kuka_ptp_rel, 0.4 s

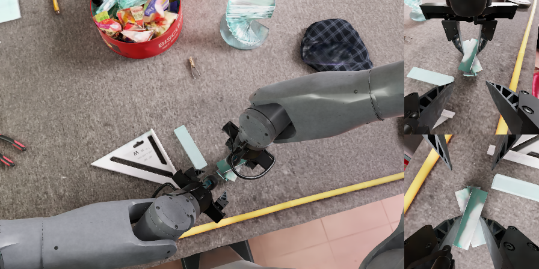R joints 0 -49 -44 -108 24 21 35, 276 -115 35, -10 18 -98, 87 49 0, 34. L joints 29 -48 29 -124 -74 22 38, 228 -32 50, 29 -50 -81, -86 -50 0, 64. Camera 148 17 945, 22 -6 -97, -27 -96 0

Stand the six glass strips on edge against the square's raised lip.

R: PTP_REL {A1 0.04, A2 -0.10, A3 -0.03, A4 0.20, A5 0.02, A6 -0.40, A7 0.37}
R: GRIP(82.6)
L: GRIP(82.2)
